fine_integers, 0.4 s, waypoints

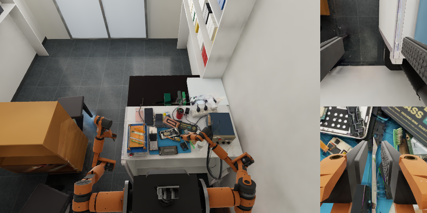R 536 -203 43, 47 19 -86, 39 -92 0, 18. L 456 392 161, 1 0 -100, -1 -100 0, 72. Camera -88 42 1437, 55 -3 -83, -4 -100 2
53577,-20274,4267,-28787,-5852,-7873,1814,45592,39195,16090,-31396,159,-82,7226

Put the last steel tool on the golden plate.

53698,-20218,1757,-28799,-5819,-7879,1780,45606,39190,16090,-31395,162,-98,7227
